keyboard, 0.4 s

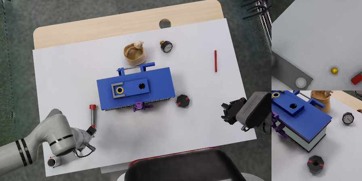R 288 819 97, -35 87 36, 64 -6 77, 0. L -164 917 -8, 2 100 -2, 57 0 82, 27. Camera 984, 0 98 18, 100 0 0

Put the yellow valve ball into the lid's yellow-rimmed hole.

R> d1 L> a20 f14 w10 i1 j1 x1
